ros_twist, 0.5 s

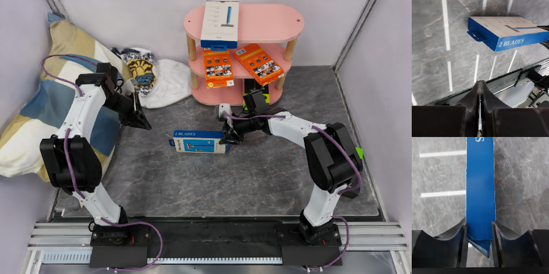R 323 -31 95, 4 84 -53, 100 -5 0, 27. L 326 220 183, 17 -51 -85, 14 -84 53, 0. Camera -175 -3 944, 51 3 -86, 0 -100 -3

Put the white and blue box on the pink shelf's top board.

right_twist: {linear: {x: -0.004, y: -0.031, z: 0.093}, angular: {x: -0.17, y: -0.27, z: -0.12}}
right_gripper: {position: 0.000}
left_twist: {linear: {x: 0.001, y: -0.001, z: -0.002}, angular: {x: -0.01, y: 0.01, z: 0.00}}
left_gripper: {position: 0.000}
